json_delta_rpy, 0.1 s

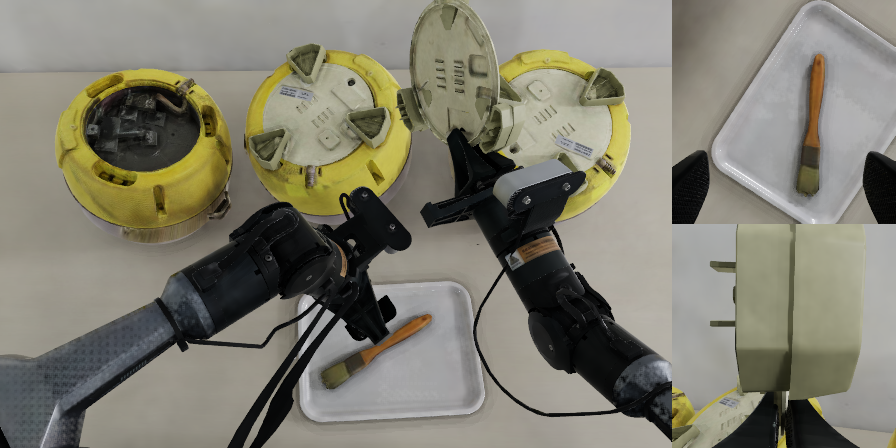R 359 -123 323, 91 41 6, 41 -88 -23, 4. L 233 -6 202, 19 -26 -95, -81 -59 0, 83. Camera -3 -11 863, 44 4 -90, 2 -100 -4

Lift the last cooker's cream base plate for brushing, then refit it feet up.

{"right": {"position": {"x": 10.5, "y": 0.8, "z": -3.0}, "rotation": {"roll": -8.9, "pitch": -3.5, "yaw": 0.6}, "grip": 0.00}, "left": {"position": {"x": 2.5, "y": 5.1, "z": 18.6}, "rotation": {"roll": -2.1, "pitch": -2.0, "yaw": 0.7}}}
